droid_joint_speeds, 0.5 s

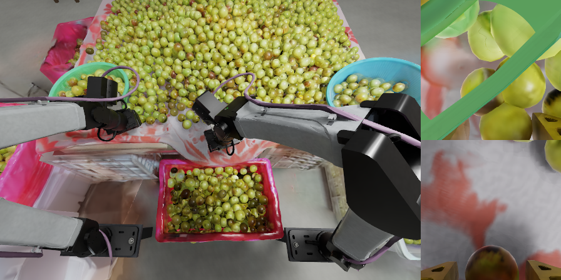R joints 46 116 78 -39 7 25, 300 -22 396, 23 7 -97, 36 -93 2, 42. L joints -3 99 50 -16 -5 -25, 366 304 396, 42 6 -91, 38 -92 11, 38. Camera 55 -1 940, 42 2 -91, 2 -100 -2

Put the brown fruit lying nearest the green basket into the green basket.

[-0.01, 0.00, 0.01, -0.02, -0.02, 0.00, 0.61, 0.00, 0.00, 0.00, 0.00, 0.00, 0.01, 0.65]
